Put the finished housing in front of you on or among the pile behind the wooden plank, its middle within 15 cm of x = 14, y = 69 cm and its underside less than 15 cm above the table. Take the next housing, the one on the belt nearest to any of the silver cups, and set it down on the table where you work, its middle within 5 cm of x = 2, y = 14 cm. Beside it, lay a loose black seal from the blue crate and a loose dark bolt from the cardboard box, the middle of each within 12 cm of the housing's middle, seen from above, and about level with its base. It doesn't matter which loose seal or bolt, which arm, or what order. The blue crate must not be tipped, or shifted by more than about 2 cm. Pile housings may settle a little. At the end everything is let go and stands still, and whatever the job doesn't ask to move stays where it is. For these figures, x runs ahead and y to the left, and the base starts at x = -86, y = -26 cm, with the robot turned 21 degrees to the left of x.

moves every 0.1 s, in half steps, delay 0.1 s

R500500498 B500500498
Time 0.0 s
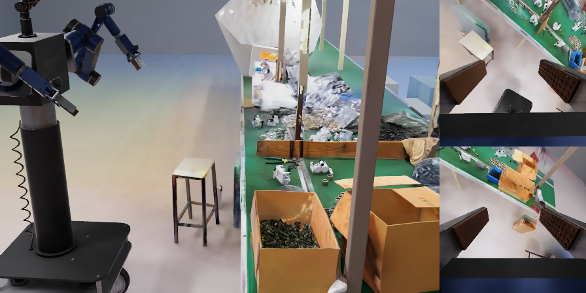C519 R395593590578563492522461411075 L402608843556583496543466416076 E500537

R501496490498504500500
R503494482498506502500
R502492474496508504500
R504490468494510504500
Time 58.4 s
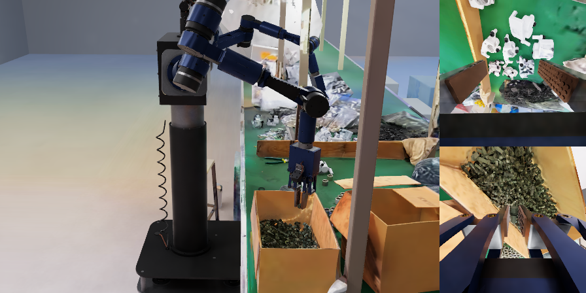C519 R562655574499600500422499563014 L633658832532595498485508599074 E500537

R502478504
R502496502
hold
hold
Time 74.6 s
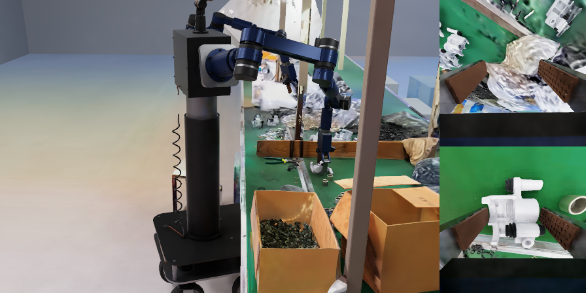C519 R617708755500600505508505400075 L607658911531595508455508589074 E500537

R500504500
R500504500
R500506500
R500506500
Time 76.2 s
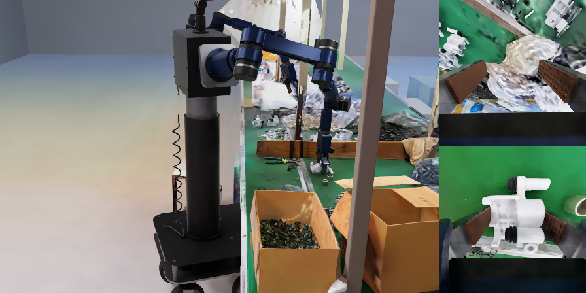C519 R616709755500600505509505400065 L606658911531595508455508589074 E500537

R479450492
R473430486
R464420479
R462420472
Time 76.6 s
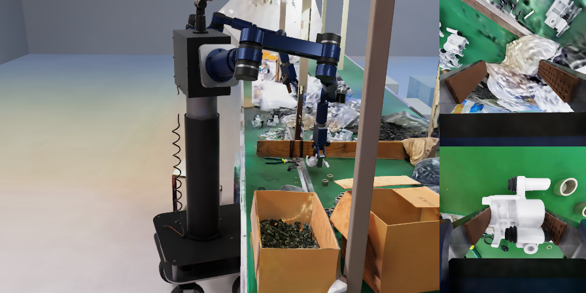C519 R609696753499600505508505400065 L606658911531595508455508589074 E500537

R463428470
R470444474
R482466484
R494486492
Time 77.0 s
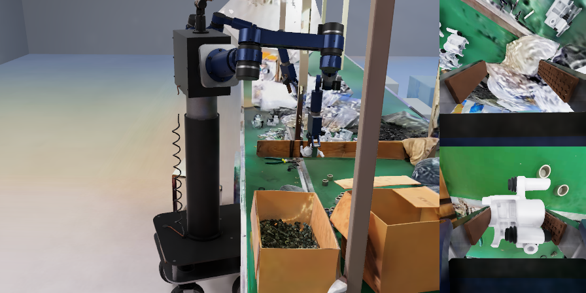C519 R602685748500600505509505401065 L606658911531595508455508589074 E500537

hold
hold
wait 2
R490510491
R464534466496500499490
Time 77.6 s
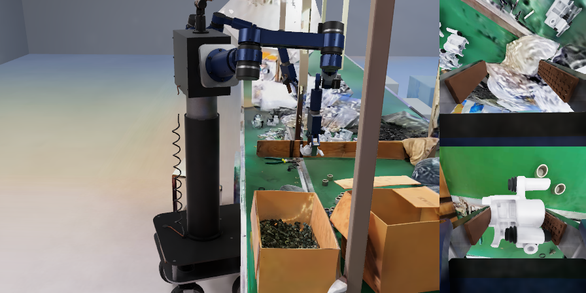C519 R602685747500600505509505401065 L606658911531595508455508589074 E500537

R431560438492500498490
R402574423494500500490
R381570421
R372558427502498501490
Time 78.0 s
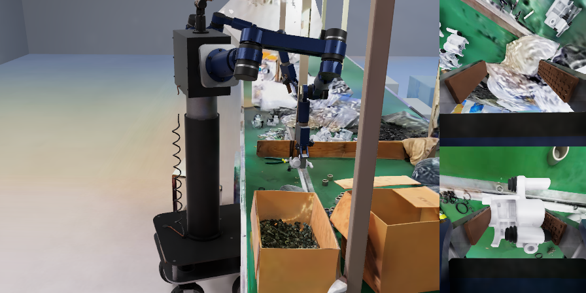C519 R583698732501600501508501400065 L606658911531595508455508589074 E500537

R376540440504498501490
R398522457505500504490
R435508479505500504490
R476502491
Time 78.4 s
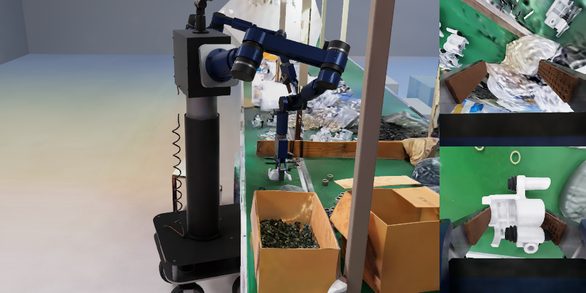C519 R562704723500600505508505400065 L606658911531595508455508589074 E500537

R495502496
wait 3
R499504502
R499508502
R500508500
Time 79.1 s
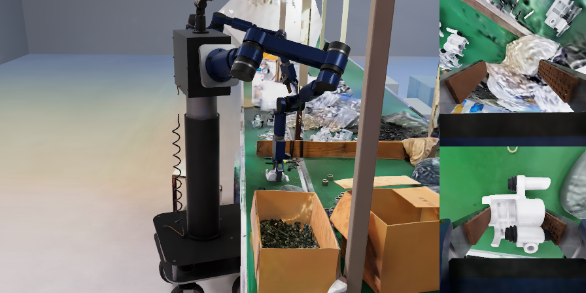C519 R562705722500600505508505400065 L606658911531595508455508589074 E500537

R500508500
R500506500
R500506500
R500506500
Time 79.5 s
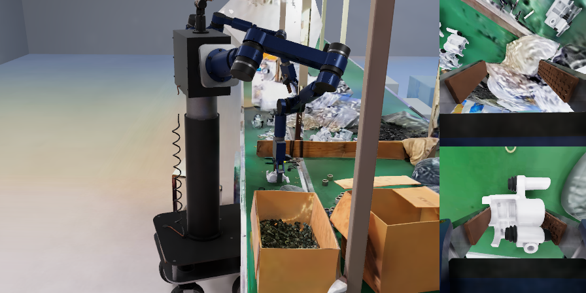C519 R563706722500600505508505400065 L606658911531595508455508589074 E500537

R500506500
R500504500
R500504500
R500506500
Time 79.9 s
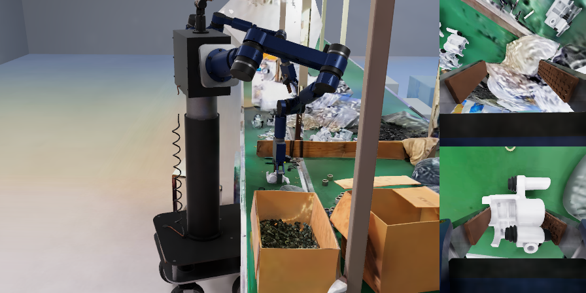C519 R563707722500600505507505400065 L606658911531595508455508589074 E500537

R500506500
R500504500
R500504500
R500506500
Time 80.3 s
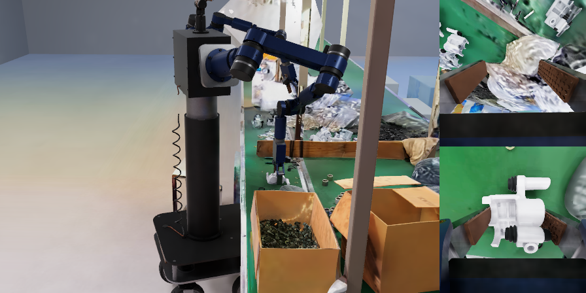C519 R563708722500600505507505400065 L606658911531595508455508589074 E500537

R500506500
R498504499
R500502500500500500514
R500500500500500500511
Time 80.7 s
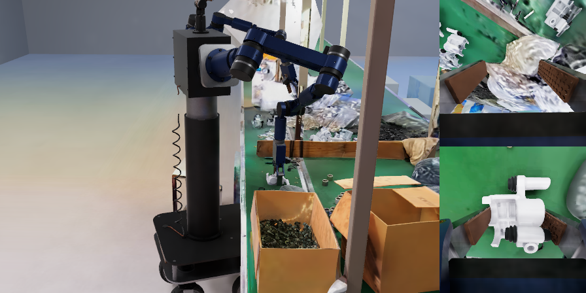C519 R563709722500600505508505400065 L606658911531595508455508589074 E500537

R500500500500500500510
R500500500500500500505
hold
hold
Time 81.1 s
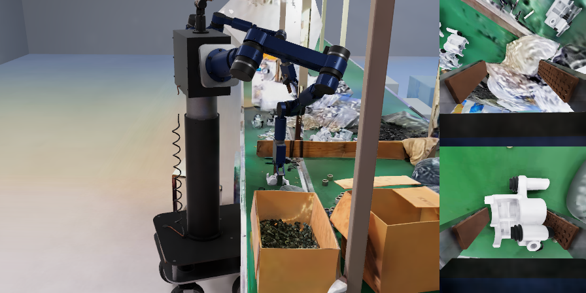C519 R563709722500600505507505400074 L606658911531595508455508589074 E500537

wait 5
R504482501
R510436501
R510388501
R507368496
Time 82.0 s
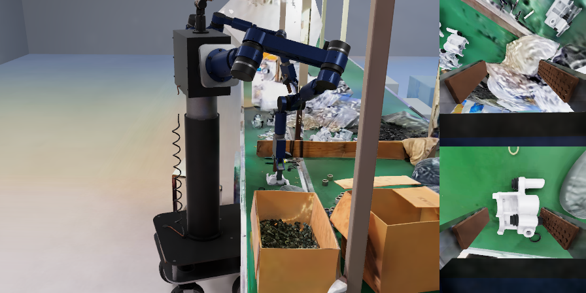C519 R562696723499600505508505400074 L606658911531595508455508589074 E500537

R498380491
R497420491
R501468496
R502494501
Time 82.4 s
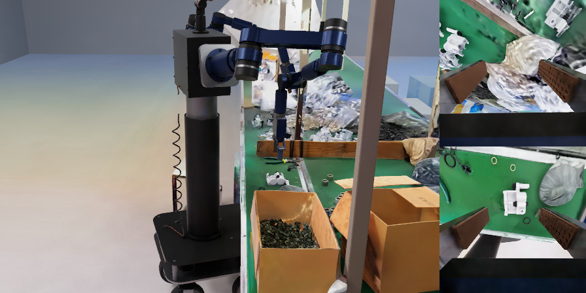C519 R562679721500600505508505400074 L606658911531595508455508589074 E500537

hold
hold
hold
hold
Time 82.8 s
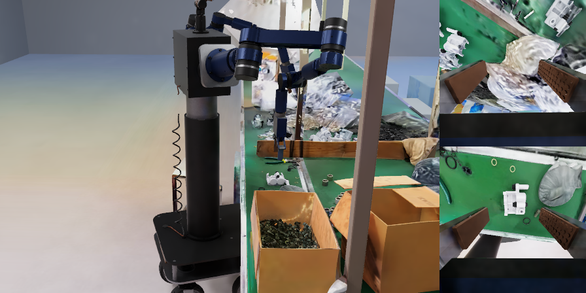C519 R562679721500600505508505400074 L606658911531595508455508589074 E500537

hold
hold
hold
hold
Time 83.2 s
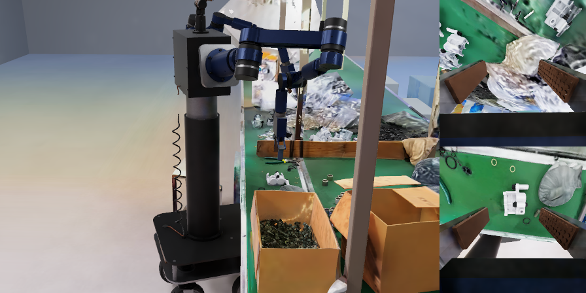C519 R562679721500600505508505400074 L606658911531595508455508589074 E500537

hold
hold
hold
hold
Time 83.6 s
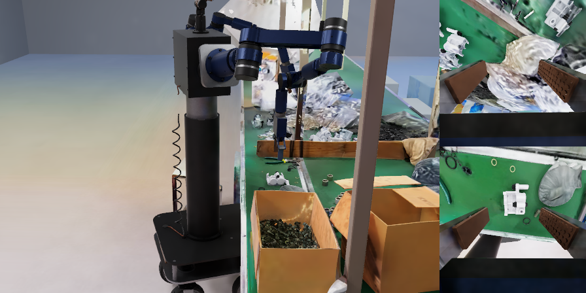C519 R562679721500600505508505400074 L606658911531595508455508589074 E500537

done
